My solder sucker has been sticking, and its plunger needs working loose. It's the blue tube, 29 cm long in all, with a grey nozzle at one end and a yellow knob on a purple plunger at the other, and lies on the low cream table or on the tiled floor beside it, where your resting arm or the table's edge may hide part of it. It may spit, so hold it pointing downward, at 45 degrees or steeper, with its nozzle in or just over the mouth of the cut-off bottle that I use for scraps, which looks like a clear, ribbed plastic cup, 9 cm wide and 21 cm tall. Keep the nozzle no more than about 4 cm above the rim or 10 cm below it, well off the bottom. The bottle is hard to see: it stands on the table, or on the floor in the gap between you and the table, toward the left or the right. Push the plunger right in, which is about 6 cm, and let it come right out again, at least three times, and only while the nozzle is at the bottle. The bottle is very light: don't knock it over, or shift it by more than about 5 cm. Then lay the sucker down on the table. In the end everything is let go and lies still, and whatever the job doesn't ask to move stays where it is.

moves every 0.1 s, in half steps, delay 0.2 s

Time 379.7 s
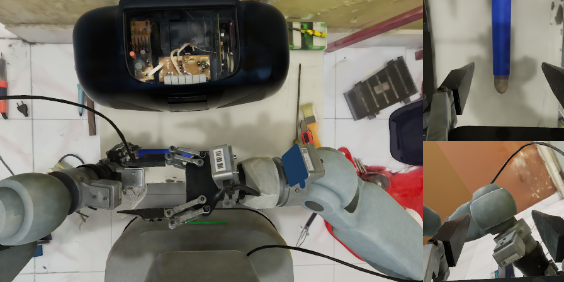C594 R475571231401489500495548588065e620594176 L463648232526596512497514401070e384586156

hold
hold
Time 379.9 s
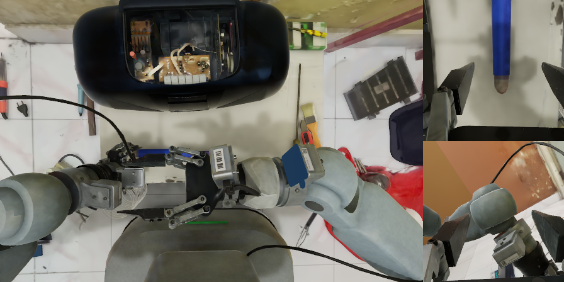C594 R475571231401489500495548588065e620594176 L463648232526596512497514401070e384586156

hold
hold
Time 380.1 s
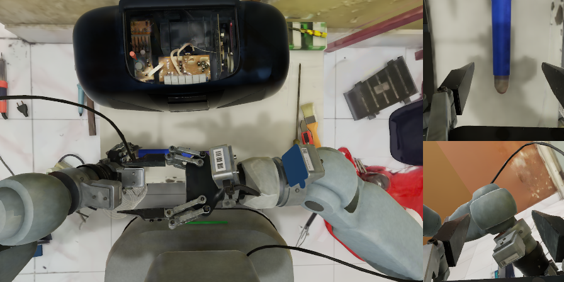C594 R475571231401489500495548588065e620594176 L463648232526596512497514401070e384586156

hold
hold
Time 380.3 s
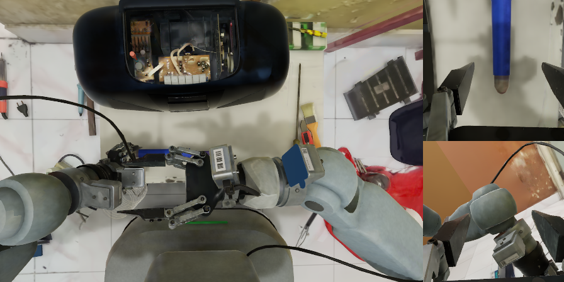C594 R475571231401489500495548588065e620594176 L463648232526596512497514401070e384586156

hold
hold
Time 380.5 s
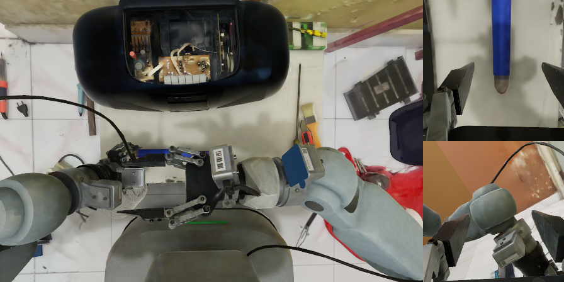C594 R475571231401489500495548588065e620594176 L463648232526596512497514401070e384586156

done
